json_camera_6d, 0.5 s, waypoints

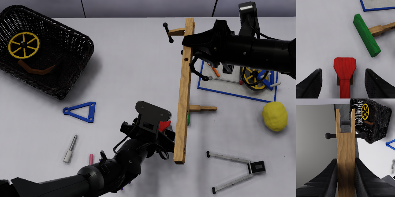R 84 -109 725, -89 -18 42, 29 49 82, 18. L 26 70 913, 29 -29 91, 92 35 -19, 52. Camera 931, 0 -40 -92
{"right": {"position": [0.084, -0.109, 0.725], "rotation": [0.356, -0.851, 0.386, 0.291, 0.494, 0.820], "gripper": 0.018}, "left": {"position": [0.026, 0.070, 0.913], "rotation": [0.262, -0.892, -0.367, 0.920, 0.346, -0.185], "gripper": 0.052}}

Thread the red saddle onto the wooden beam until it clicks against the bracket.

{"right": {"position": [0.084, -0.109, 0.725], "rotation": [0.359, -0.851, 0.382, 0.293, 0.492, 0.820], "gripper": 0.000}, "left": {"position": [0.027, 0.074, 0.919], "rotation": [0.275, -0.892, -0.360, 0.924, 0.349, -0.159], "gripper": 0.051}}
